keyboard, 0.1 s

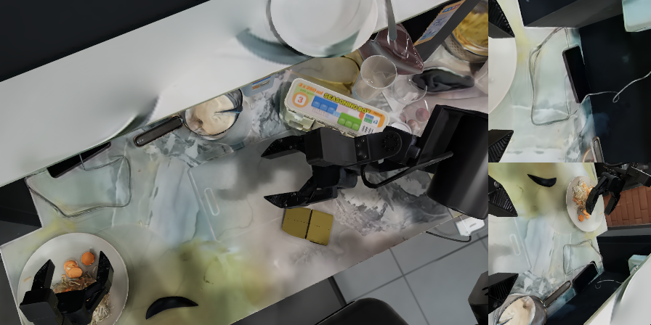R 44 723 146, -72 69 -2, -5 -2 100, 70. L -359 912 16, -15 58 80, 99 2 16, 103. Camera 1021, 0 97 23, 100 0 0

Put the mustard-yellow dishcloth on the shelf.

R> d10 f19 s4 e1 z7
